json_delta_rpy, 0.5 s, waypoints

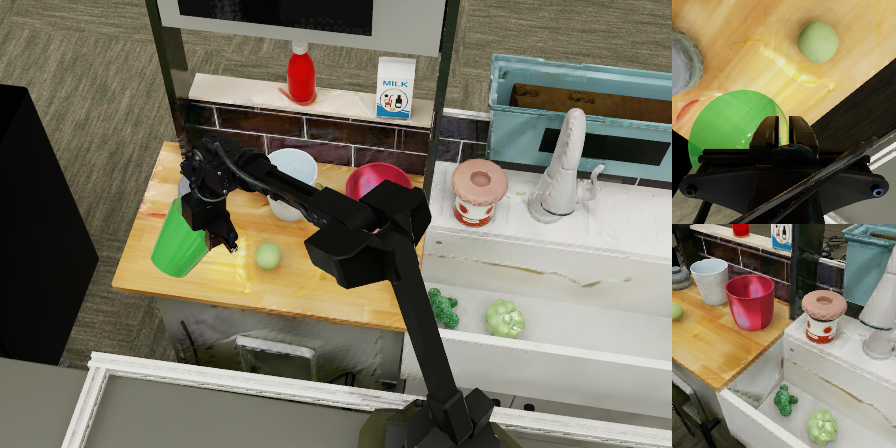R 224 314 225, -5 10 -99, -71 -70 -4, 7. Camera -338 68 1091, 57 9 -82, 16 -99 0

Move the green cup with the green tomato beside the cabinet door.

{"arm": {"position": {"x": -5.7, "y": 6.8, "z": 9.0}, "rotation": {"roll": -25.8, "pitch": -31.4, "yaw": 17.9}, "grip": 0.00}}
